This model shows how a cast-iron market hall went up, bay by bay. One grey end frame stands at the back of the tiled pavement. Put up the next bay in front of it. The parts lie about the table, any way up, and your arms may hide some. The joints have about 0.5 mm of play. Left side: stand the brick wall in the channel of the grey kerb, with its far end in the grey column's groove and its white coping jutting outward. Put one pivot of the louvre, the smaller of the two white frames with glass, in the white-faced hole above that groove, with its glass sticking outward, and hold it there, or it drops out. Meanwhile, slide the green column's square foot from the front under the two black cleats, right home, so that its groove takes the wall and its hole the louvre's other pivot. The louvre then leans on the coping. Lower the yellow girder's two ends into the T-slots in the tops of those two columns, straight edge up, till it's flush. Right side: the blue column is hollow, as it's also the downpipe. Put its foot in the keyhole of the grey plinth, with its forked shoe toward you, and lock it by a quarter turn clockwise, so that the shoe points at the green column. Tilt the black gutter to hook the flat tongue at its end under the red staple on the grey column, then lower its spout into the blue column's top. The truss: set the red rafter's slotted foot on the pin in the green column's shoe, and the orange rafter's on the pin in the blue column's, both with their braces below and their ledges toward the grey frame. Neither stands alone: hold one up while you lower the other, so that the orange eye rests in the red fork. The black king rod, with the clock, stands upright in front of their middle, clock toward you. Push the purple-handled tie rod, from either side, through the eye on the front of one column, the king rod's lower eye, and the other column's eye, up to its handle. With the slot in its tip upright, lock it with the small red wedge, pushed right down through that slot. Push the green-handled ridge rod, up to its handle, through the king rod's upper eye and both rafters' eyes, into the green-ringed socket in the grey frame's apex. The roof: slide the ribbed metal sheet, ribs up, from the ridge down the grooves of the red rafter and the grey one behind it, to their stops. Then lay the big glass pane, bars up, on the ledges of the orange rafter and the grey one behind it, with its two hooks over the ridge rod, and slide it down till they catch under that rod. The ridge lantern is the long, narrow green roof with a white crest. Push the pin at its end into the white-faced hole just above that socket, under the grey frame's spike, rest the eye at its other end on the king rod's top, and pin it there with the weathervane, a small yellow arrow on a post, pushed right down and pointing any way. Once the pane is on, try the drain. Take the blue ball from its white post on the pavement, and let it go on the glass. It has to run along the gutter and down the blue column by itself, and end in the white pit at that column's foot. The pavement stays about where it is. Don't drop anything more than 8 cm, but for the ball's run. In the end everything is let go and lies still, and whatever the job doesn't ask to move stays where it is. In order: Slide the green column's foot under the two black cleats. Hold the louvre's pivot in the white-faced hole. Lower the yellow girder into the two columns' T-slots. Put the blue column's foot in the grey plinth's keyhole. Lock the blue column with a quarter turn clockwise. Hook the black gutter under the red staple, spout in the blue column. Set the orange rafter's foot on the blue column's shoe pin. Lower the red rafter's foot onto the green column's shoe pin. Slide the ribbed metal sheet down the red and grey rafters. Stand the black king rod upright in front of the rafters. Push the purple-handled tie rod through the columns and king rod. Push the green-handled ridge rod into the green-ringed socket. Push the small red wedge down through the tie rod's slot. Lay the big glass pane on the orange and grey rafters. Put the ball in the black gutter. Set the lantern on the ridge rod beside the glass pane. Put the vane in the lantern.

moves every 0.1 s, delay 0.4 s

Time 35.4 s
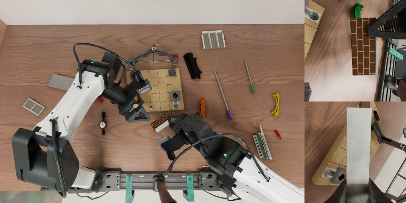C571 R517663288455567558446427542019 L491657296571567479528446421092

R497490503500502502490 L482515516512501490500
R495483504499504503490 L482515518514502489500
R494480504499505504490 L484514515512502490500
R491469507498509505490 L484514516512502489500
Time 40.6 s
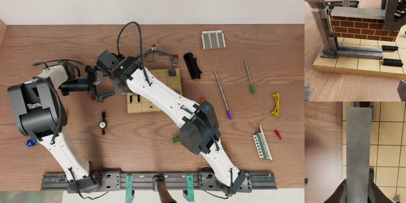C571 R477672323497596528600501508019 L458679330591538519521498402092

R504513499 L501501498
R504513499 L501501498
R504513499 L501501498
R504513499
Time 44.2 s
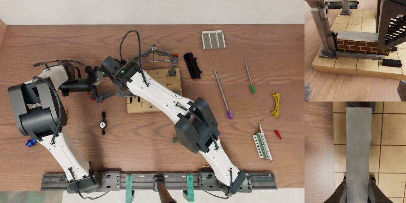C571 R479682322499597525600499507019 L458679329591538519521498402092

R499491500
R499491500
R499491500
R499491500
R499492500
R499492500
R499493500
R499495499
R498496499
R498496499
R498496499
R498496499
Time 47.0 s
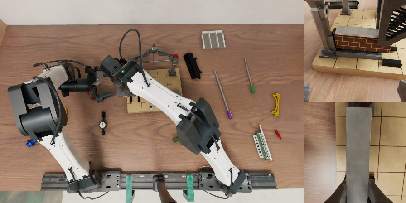C571 R478680323498596527600500508019 L458679329591538519521498402092

R499503498
R499503499
R499503499
R500503499
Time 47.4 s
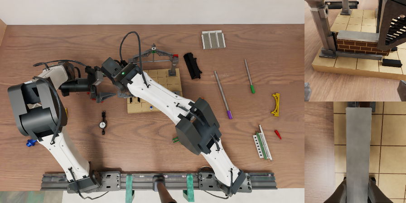C571 R479682322499596527600499508019 L458679329591538519521498402092

R499502499
R500502499
R499502499
R499502499
R499502499
R499502499
R499502499
R499502499
R499502499
R500502499
R500502502
R501502504
R502502506
R501502508
R501502510
R501501510
R500501509
R499502508
R499503508
R499503507
R501507505
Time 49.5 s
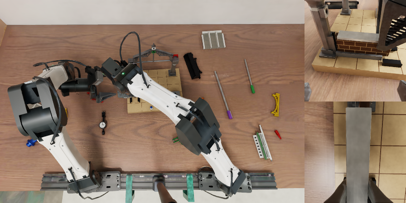C571 R479682322499596527600499508018 L458679329591538519521498402092

R501507505
R501508505
R501507505
R501507505
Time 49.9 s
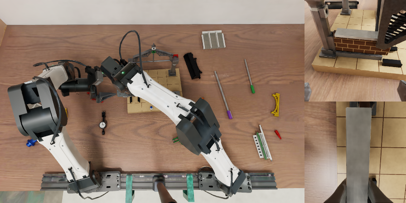C571 R478680323498596528600500508018 L458679329591538519521498402092

R501507505
R501507506
R501508506
R501508505
R501508506
R501507500
R501507494
R502508495498501499490
R505509497497503499490
R502506498497502500490
R500506498498502501490
R500504499499500500490
R501502500499498499490
R503502501
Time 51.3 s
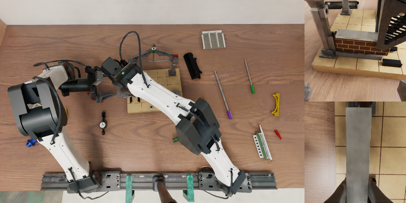C571 R478681323498596528600500507018 L458679329591538519521498402092

R505503502499497498490
R504505501498499498490
R503507501497500499490
R501506501498502500490
R498505501498503502490
R499503502499503501490
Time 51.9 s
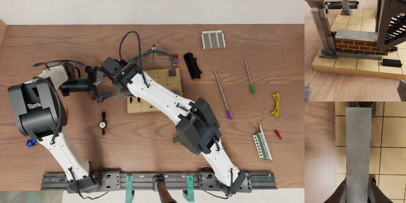C571 R478681323498596528600499509018 L458679329591538519521498402092

R500502504500503501490
R502502505499502500490
R504503506499500499490
R503505505499499499490
R503509502497497498490
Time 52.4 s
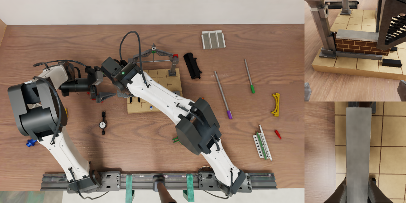C571 R478681323498596528600499508018 L458679329591538519521498402092

R500508502498497498490
R498507502498497499490
R498506504499500500490
R499505505499502500490
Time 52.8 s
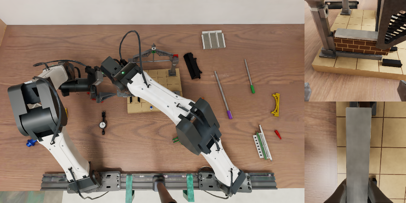C571 R478681323498596528600500508018 L458679329591538519521498402092

R502506506499504500490
R505508506499505499490
R503510505499502499490
R502510504499500498490
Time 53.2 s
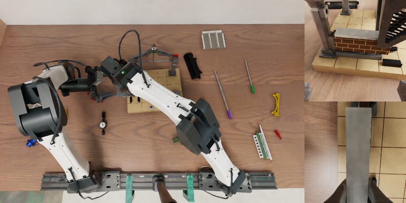C571 R478680323497596528600500509018 L458679329591538519521498402092

R502510504
R502510504
R502511504
R502510504
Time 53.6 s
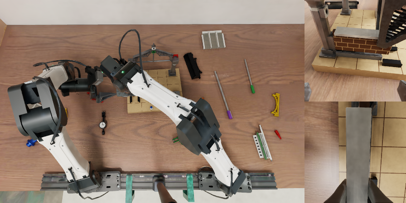C571 R478679323497596528600501508018 L458679329591538519521498402092

R502510504
R502510504
R502510504
R502510505
R502510505
R502510504
R503509504
R503508504
R503508504
R503508504
R503508504
